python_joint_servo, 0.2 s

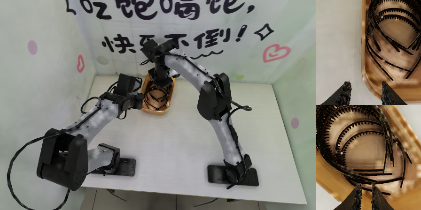R joints 42 134 130 -77 1 93, 359 79 101, 10 8 -99, -77 -63 -13, 14. L joints -15 64 35 -23 1 -8, 283 173 95, 58 -17 -80, -16 -98 9, 34. Camera -177 50 824, 51 3 -86, 7 -100 1
right.servo_j([0.742, 2.347, 2.263, -1.351, 0.015, 1.620])
right.gripper.move(0.014)
left.servo_j([-0.256, 1.109, 0.604, -0.410, 0.011, -0.132])
left.gripper.move(0.034)

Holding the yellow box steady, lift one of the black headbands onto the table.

right.servo_j([0.749, 2.366, 2.293, -1.451, 0.009, 1.685])
right.gripper.move(0.013)
left.servo_j([-0.257, 1.112, 0.593, -0.349, -0.005, -0.145])
